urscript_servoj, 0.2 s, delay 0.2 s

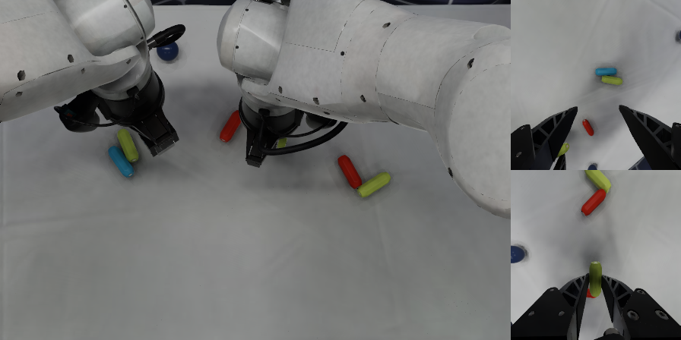R joints 18 -91 -57 -73 -82 -41 -28, 451 -13 69, 0 0 -100, -95 30 0, 17. L joints -24 -67 54 -85 81 -49 18, 451 143 106, -1 -1 -100, 81 59 -2, 68. Camera 148 -4 847, 31 1 -95, 0 -100 -1
servoj([0.3214, -1.5798, -0.9941, -1.2659, -1.4324, -0.7138, -0.4855]) # right
rq_move(200) # right
servoj([-0.4151, -1.1696, 0.9434, -1.4770, 1.4075, -0.8630, 0.3198]) # left
rq_move(38) # left

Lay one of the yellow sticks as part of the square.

servoj([0.3624, -1.6833, -1.0133, -1.2089, -1.6244, -0.5939, -0.6874]) # right
rq_move(246) # right
